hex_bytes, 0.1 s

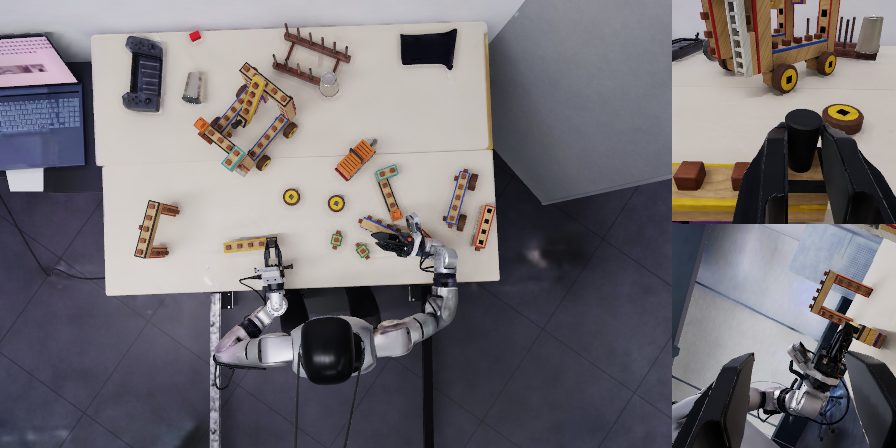R 114 1341 18, -95 -24 18, -15 90 41, 51. L -184 1422 7, -10 0 99, 99 0 10, 17. Camera 1505, 0 100 5, 100 0 0

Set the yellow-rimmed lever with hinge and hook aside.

80080080080080080062484C7FC80180C80B7FCFFF
